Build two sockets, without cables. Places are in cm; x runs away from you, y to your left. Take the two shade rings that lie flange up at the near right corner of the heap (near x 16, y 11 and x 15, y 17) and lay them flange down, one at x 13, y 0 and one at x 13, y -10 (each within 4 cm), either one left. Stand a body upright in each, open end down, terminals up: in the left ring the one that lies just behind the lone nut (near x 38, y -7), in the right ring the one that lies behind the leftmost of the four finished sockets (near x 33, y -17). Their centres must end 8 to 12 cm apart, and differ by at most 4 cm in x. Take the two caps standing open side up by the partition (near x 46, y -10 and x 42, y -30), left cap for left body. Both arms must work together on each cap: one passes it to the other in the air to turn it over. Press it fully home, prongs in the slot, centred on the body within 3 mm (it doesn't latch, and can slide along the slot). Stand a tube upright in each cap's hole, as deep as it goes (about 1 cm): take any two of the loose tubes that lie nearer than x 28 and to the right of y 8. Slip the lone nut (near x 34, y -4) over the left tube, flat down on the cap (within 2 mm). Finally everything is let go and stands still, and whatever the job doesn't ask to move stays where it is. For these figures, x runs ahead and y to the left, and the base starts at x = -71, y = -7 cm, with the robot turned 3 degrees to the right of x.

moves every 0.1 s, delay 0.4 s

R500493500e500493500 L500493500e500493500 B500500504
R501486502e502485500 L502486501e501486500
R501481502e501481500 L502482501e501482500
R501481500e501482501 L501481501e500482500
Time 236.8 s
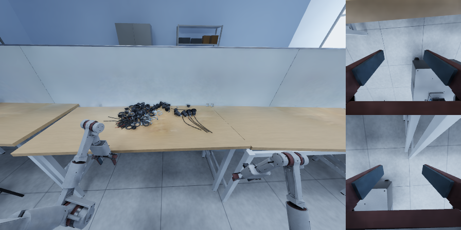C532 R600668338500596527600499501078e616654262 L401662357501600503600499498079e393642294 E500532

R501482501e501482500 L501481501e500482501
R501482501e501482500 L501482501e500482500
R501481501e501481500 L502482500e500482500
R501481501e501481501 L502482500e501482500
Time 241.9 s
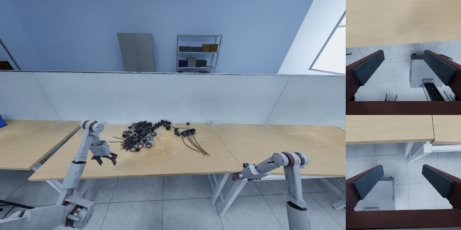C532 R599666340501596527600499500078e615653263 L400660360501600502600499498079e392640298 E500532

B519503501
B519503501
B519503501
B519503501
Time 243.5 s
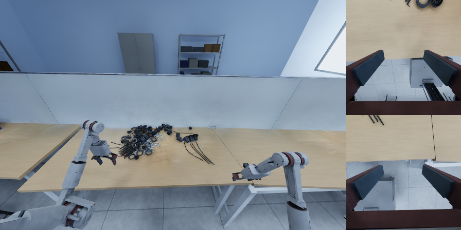C532 R601667338500596527600499501078e617654261 L401661356501600502600499499079e394642293 E500532

B519503501
B519503502
B519503502
B519503501
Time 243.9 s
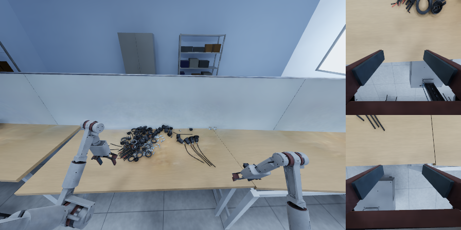C532 R598670339501596527600499500078e613657262 L399664360501600502600499497079e391645297 E500532

B519503501
B519503501
B519503501
B519502501
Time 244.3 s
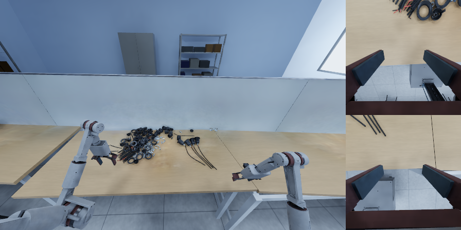C532 R602666337501596527600499500078e618654260 L403661356501600502600499498079e395641293 E500532

B519502501
B519502502
B519503501
B519503501
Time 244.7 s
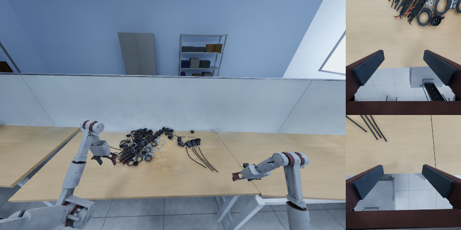C532 R601666338500596527600499501078e618653262 L402660356501600502600499499079e395641293 E500532

B519503501
B519503501
B519503502
B519503502
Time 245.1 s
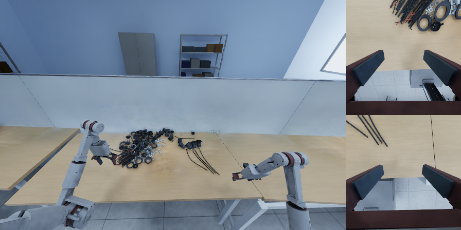C532 R604665340500596527600499501078e620653263 L404660358501600502600499499079e397640295 E500532

B519503501
B519503501
B519503501
B519503501
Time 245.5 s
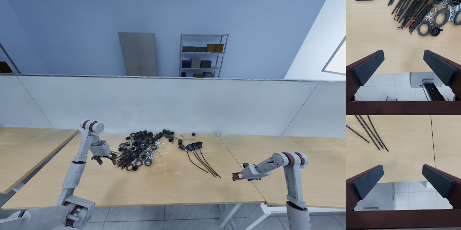C533 R599669336501596527600499500078e615656260 L400663355501600502600499498079e392643293 E500532

B519503501
B519502501
B519502501
B519502502
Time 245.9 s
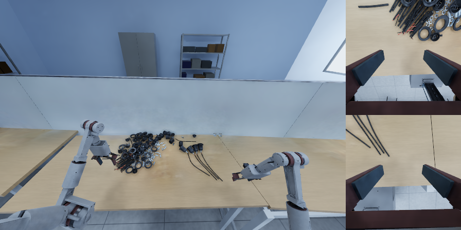C532 R602665338500596527600499501078e618653261 L402660356501600502600499499079e395640294 E500532

B519503502
B519503501
B519503501
B519503501
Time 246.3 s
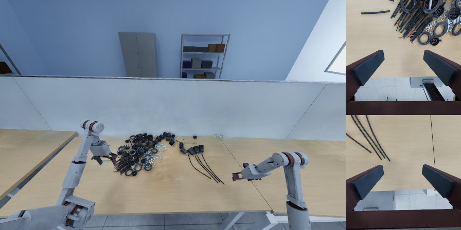C532 R601667336501596527600499500078e616654259 L401661356501600502600499498079e393642293 E500532

B519503501
B519503501
B519503501
B519503502
